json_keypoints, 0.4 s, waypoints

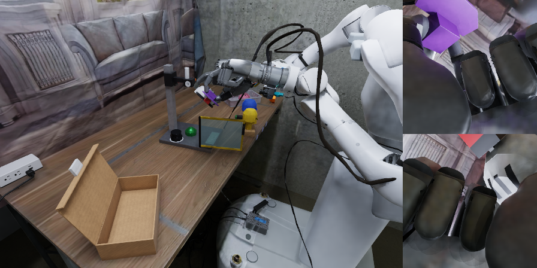R 436 202 295, 59 36 -72, -66 -30 -69, 69, tips -52 -122 237, -51 -209 237, -13 -141 136, 7 -140 130, 21 -146 122. L 386 258 319, 49 53 -69, 60 37 71, 23, tips -58 154 218, -59 187 219, -25 149 130, -6 151 126, 10 156 118. Camera 98 807 546, 44 -74 -51, -86 -51 0
{"right": {"points": [364.6, 157.8, 381.0, 464.8, 214.9, 325.5, 406.4, 188.2, 263.9], "thumb": [-51.8, -122.0, 236.7], "index": [-51.4, -209.0, 236.8], "middle": [-13.4, -140.5, 136.2], "ring": [6.8, -140.1, 130.3], "little": [20.7, -146.3, 122.0]}, "left": {"points": [327.5, 193.4, 401.9, 398.6, 265.5, 334.1, 372.9, 249.7, 303.8], "thumb": [-58.2, 153.9, 217.8], "index": [-58.8, 186.8, 218.7], "middle": [-24.9, 149.2, 130.4], "ring": [-5.7, 150.7, 125.6], "little": [10.2, 156.2, 118.3]}}

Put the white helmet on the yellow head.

{"right": {"points": [364.7, 157.7, 381.1, 450.8, 208.3, 310.8, 420.6, 194.5, 278.9], "thumb": [-51.9, -121.5, 236.7], "index": [-51.2, -208.6, 236.9]}, "left": {"points": [322.1, 200.5, 405.2, 391.5, 271.3, 335.2, 369.6, 257.7, 309.3], "index": [-58.7, 186.5, 218.7]}}
